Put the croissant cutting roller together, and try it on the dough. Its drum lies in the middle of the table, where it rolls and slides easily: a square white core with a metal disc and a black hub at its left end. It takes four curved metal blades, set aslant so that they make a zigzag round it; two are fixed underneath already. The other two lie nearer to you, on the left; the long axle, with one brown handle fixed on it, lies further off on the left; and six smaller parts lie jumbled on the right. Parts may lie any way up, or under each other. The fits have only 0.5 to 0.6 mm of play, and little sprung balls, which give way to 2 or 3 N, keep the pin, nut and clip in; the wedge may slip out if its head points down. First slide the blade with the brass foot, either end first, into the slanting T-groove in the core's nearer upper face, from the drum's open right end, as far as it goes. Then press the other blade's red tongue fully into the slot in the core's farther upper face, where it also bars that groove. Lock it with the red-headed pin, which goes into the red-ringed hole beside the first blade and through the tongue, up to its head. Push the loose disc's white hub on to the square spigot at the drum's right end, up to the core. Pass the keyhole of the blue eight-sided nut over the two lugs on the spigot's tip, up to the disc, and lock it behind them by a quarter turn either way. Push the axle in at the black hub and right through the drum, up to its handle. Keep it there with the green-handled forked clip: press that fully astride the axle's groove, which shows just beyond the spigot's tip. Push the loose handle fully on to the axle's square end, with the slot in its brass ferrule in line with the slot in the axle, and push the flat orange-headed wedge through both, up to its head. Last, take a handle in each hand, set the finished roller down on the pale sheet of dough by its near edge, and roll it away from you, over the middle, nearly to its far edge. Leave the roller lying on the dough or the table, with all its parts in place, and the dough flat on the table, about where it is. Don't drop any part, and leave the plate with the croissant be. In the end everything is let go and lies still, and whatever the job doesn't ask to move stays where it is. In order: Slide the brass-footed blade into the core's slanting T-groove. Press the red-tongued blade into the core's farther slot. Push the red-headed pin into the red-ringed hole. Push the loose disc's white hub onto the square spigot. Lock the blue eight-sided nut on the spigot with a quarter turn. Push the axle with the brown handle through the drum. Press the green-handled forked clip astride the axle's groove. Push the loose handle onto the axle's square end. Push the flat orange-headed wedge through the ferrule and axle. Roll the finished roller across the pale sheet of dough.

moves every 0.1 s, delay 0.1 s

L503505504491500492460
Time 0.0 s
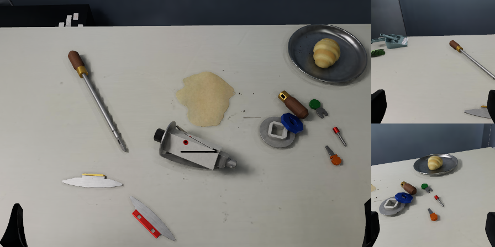C561 R581618281506528596599513490100 L426618280486525596599508512100

L507509507482500485460
L510512511476498479465
L513512512474496476485
L514514513474493475495
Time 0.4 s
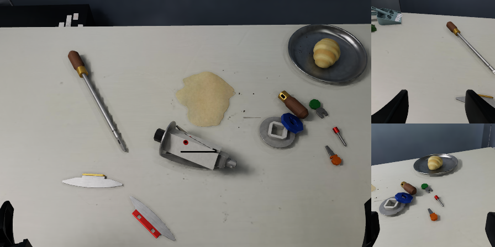C561 R581618281506528596599513490100 L427621282490545589599495513054

L515515513474491475500
L515517514475488476500
L514517514474486479500
L514518515475484481500
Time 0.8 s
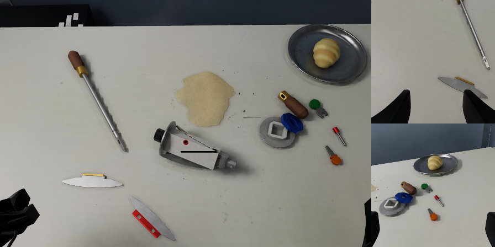C561 R581618281506528596599513490100 L432626286499571571592473528051

L515518515475482482500
L515519515475479484500
L516519516475478486500
L516519516477475488500
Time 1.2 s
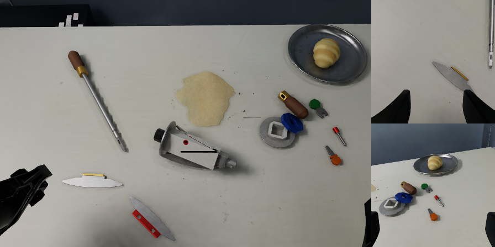C561 R581618281506528596599513490100 L437631292503587548577467555051

L516520516477474490500
L516520516478472492500
L516520516479471494500
L516520515480470496500
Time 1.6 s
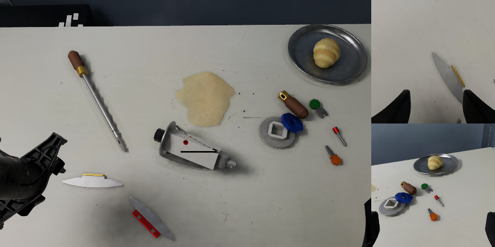C561 R581618281506528596599513490100 L442638298504597525552476582051

L516521515481469497500
L516521515482468499500
L516521515483468501500
L512515509488478502500
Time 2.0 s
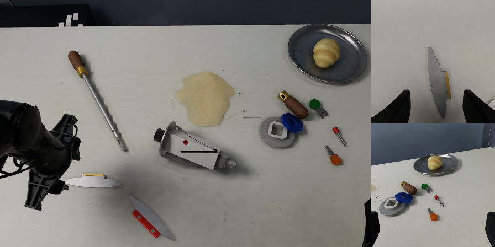C561 R581618281506528596599513490100 L447644305502600507519493598051

L506508502493489501500
L502503497497497501500
L501502497
L501502497
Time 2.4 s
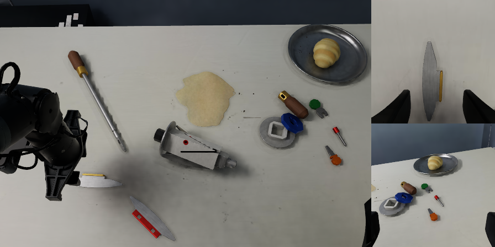C561 R581618281506528596599513490100 L449647307501600501504499600051

L501502497
L500501497
L500501498
hold
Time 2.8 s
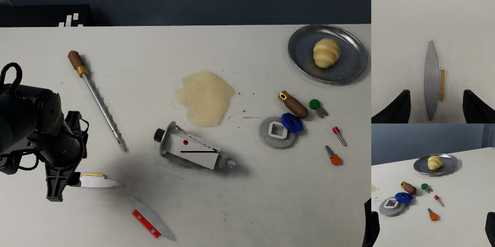C561 R581618281506528596599513490100 L449647307501600500504500600051

hold
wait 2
L503512499
L506524499
L505529499
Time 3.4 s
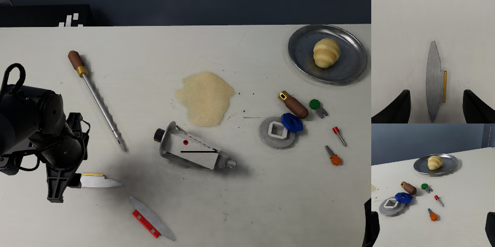C561 R581618281506528596599513490100 L450649306500600498505502600051

L502529501
L501522501
L501518501
L501515501
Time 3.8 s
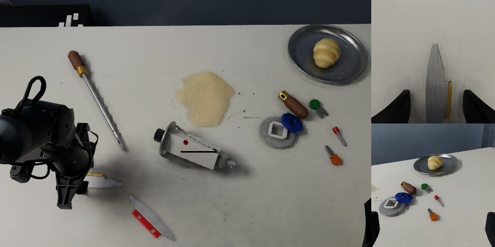C561 R581618281506528596599513490100 L450657306499600498505502600051

L500514501
L500510500
L501506500
L501504499
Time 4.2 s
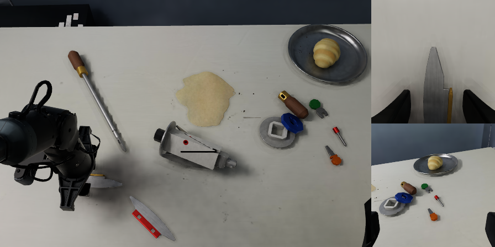C561 R581618281506528596599513490100 L450660306499600498505502600051

L501504500
L501504500
L500504500
L500504500
L501504499
L500504500
L500503500
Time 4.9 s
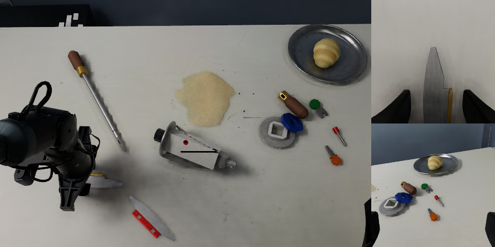C561 R581618281506528596599513490100 L450660306500600499505501600051

L500503500
L500504500
L500504500
L500503500500500500460
L500503500500500500460
L500503497499500500464
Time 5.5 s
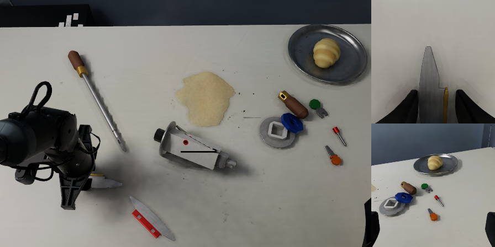C561 R581618281506528596599513490100 L451660307500600501505499600032

L500501496499500500473
L500500496499500500473
L499501495498500500473
L499501495
L499501496
L499501496
L500500496
L500501497
L499501497
L500500497
L500500497
L499501497
L499500497
L500500497
L500500498
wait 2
R492498501497492492460 L503486498500499499490
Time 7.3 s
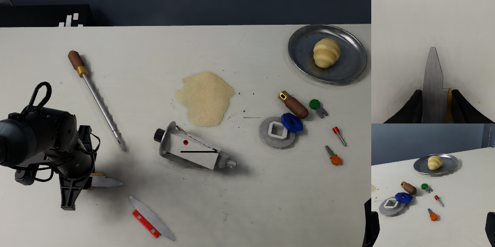C561 R581618281506528596599513490100 L451660307500600500505500600028

R483496502493485484460 L506472497500498497490
R478494503492479478460 L523460496503494489490
R477492504493477475469 L539452500507490481490
R477493504494477474482 L551449502509487475490
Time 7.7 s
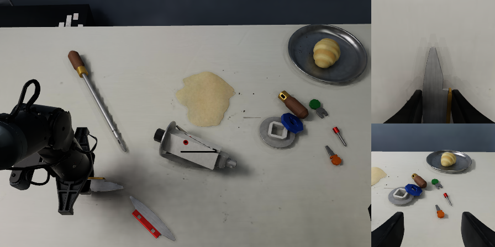C561 R576617281495533594600498506047 L454654303506600497500503600028

R478493504496477473494 L556449500508486472490
R478493504497477473500 L557450498505487471490
R477493504498477473500 L557449497504488470490
R477493504500477472500 L557448497503490470490
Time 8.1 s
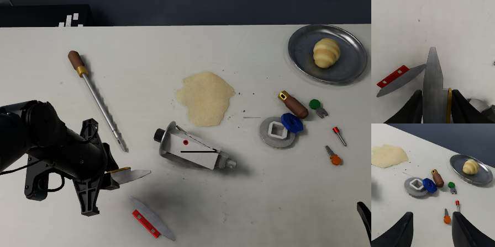C561 R568615282480540589590472533036 L471639301535594505484500599028

R477493504501476472500 L556448496502491470490
R477493504503477473500 L556447496501492471490
R476493504504477473500 L556446495499493471490
R476493504505477473500 L556446495498494471490
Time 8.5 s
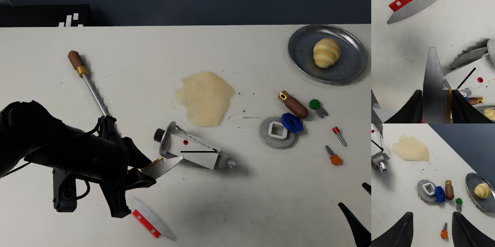C561 R560613283469546583566447554036 L489625298562578509475509596028

R476492504506477473500 L556445495497495471490
R476492505508478473500 L538458499499497480490
R476492505509478473500 L520471503501498488490
R475492506510479474500 L508481506504499495490
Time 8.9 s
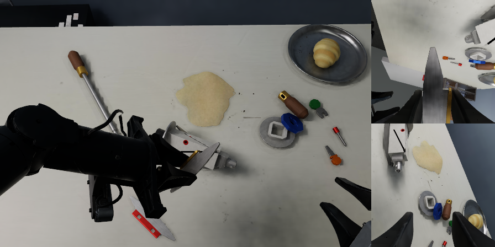C561 R552610284461550577532428562036 L503614295579560508474522594028

R475492506511479474500 L504485507505499497490
R475492506512479475500 L503486507505499498490
R475492506513479475500 L503486506505499498490
R474492506514479475500 L503488506504499498490
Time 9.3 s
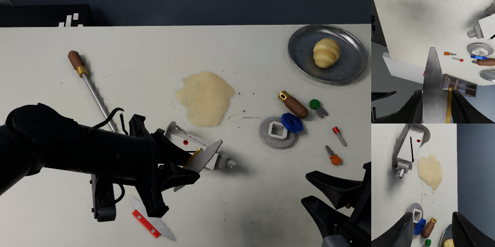C561 R543608285457552573495417556036 L504613295581559508474522594028

R473491506515480475500 L502492505503499499490
R472490506516480475500 L501496504
R473490507517480475500 L500498502
R473490507518481476500
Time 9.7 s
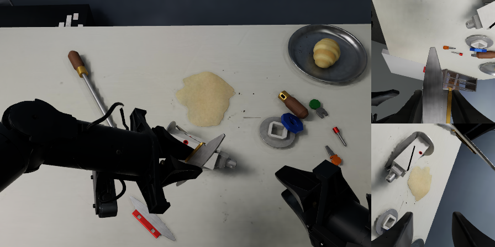C561 R534605287453552571461415536036 L505610296581557510474520595028

R473491507519481476500
R472491507519482477500
R471490508520482476500
R471490508521482476500
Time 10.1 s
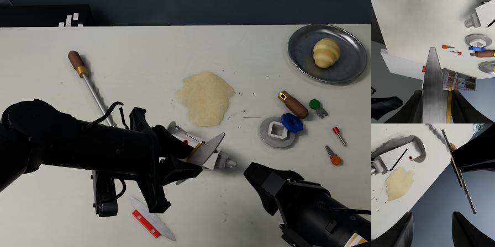C561 R524602288449550570436424507036 L505610296581557511474519595028

R471490508522483477500
R481493506515489484500
R491495505508495492500
R498497504503499496500
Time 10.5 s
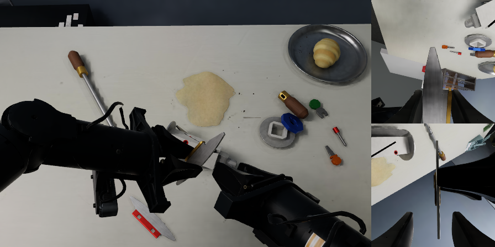C561 R515600289446547570422440481036 L505610296581557511474519595028

R500499503
R501499503
R501500503
R501500502
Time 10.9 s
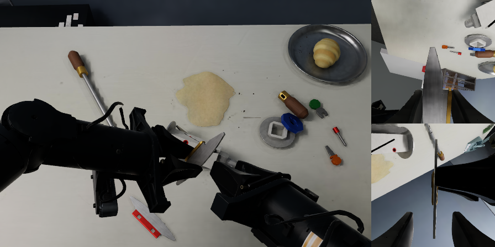C561 R515600289446547570421442478036 L505610296581557511474519595028

R501500502
hold
hold
hold
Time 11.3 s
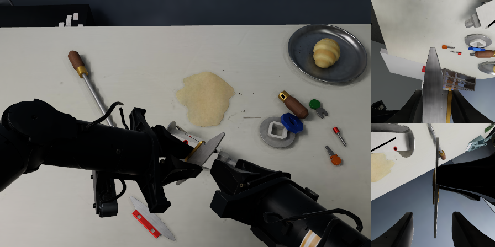C561 R515600290447547571421442479036 L505610296581557511474519595028

R494504508501499501500
R487508516502498502500
R484508518502498503500
R483507514501496503500
R486505510501497503500
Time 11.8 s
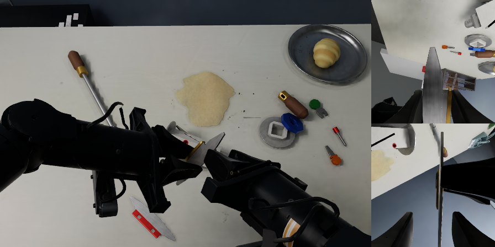C561 R512603295448546572421443479036 L505610296581557511474519595028

R488504508500497502500
R492502504
R495500501
R497500499
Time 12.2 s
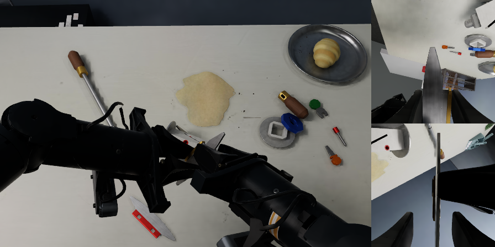C561 R509604298446545571422441478036 L505610296581557511474519595028

R497500498
R497500498500499501465
R497500498500499501465
R498500498500499500481
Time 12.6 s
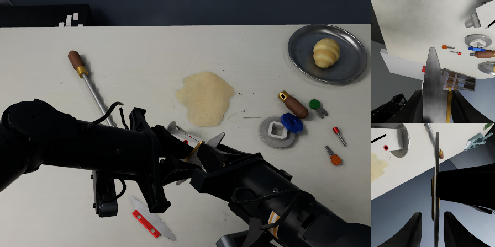C561 R509604298445544571423441477011 L505610296581557511474519595028

hold
hold
hold
hold
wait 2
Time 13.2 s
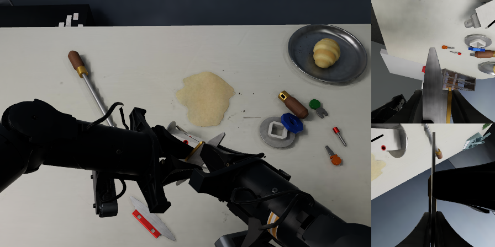C561 R508604298445544571423440477003 L505610296581557511474519595028

hold
R511503509497508498499 L500500500500500500515
R522505518494516497499 L500500501500500500515
R531506526490523495499 L485499506502503504516
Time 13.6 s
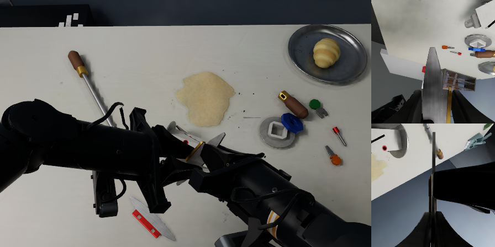C561 R509604298447546571422441480002 L505610296581557511474519595035

R535503531487527496499 L469497511505505507506
R536502531484528497499 L468511521509510514500
R536503529481527498499 L473527528512515519500
R535505528478526501499 L480539533514519522500
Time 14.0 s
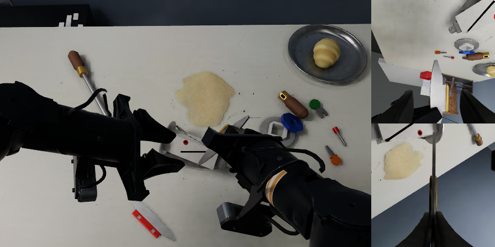C561 R519606308471559575417445511002 L497610302576564511477511597046

R534505527476525503499 L481544534514520523500
R533505526474522507499 L481543534513521523500
R532505525473519510499 L481542535513522522500
R530504524473516515499 L481541535513523521500
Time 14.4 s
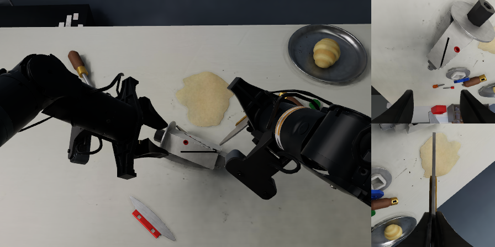C561 R531609317488578561427452548002 L491623313560580507499493600046

R529504523473513518499 L481541534512523521500
R519502515482508514499 L481541534512524521500
R508499506491504508499 L482540535512524521500
R502498502497502503499 L488528523508517515500
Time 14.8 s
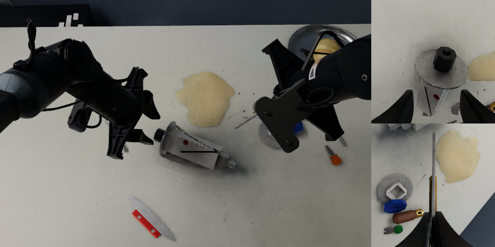C561 R539611324483590541441457569002 L485636324542591505526483595046

R500497501 L494515511504510508500
R501496502 L499506503502504503500
R501496502 L501503501501503501500
R502497502 L501503501
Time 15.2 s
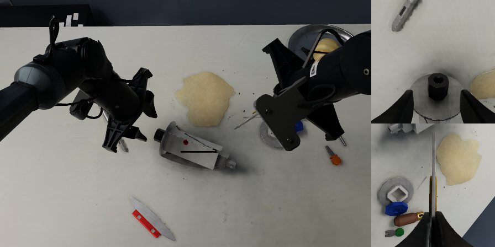C561 R539611324482590539442458569003 L483641328534594504537482591046

R502499501 L501503501
L501503500
hold
hold
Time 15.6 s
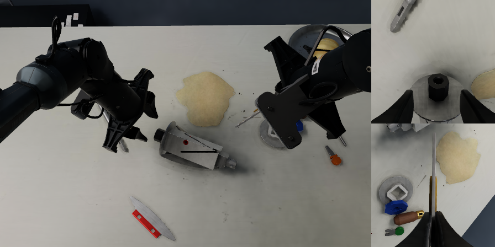C561 R539610324482590540442458570003 L483642328534594504538482591046

hold
hold
hold
L508511501499499502500
L517523501497499504500
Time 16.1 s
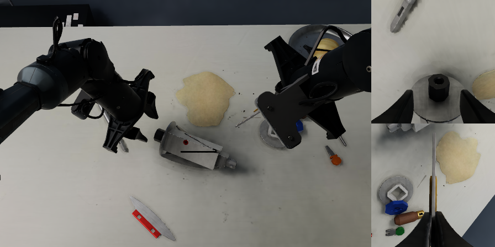C561 R540610324482590540443458570003 L483642328534594504539482590046

L517527501495499505500
L513525501494498504500
L507518501496498502500
L504513500
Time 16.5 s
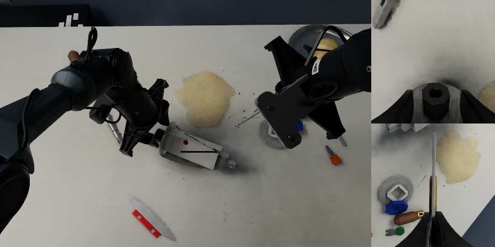C561 R540610324482590540443458570003 L488651328529596499540488591046

L502507500
L501503500
hold
hold
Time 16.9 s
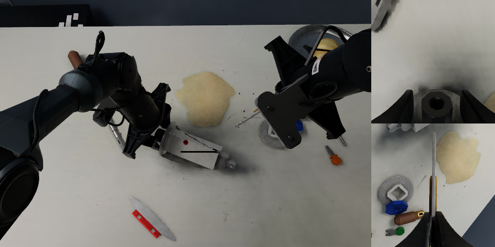C561 R540610324482590540443458570003 L489653328529596498540490591046

hold
hold
L500500500500499500460
L500500500500499500460
L500500499500499500469
